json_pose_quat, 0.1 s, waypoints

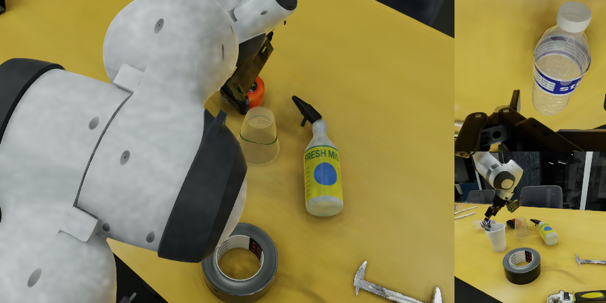R 548 379 76, -20 59 -78, -94 -33 -1, 88. Camera 124 -171 796, 41 38 -83, 69 -73 0
{"arm": {"position": [0.548, 0.379, 0.076], "rotation": [0.195, -0.770, 0.544, 0.270], "gripper": 0.088}}

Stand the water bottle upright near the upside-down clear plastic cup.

{"arm": {"position": [0.552, 0.385, 0.076], "rotation": [0.190, -0.771, 0.544, 0.272]}}
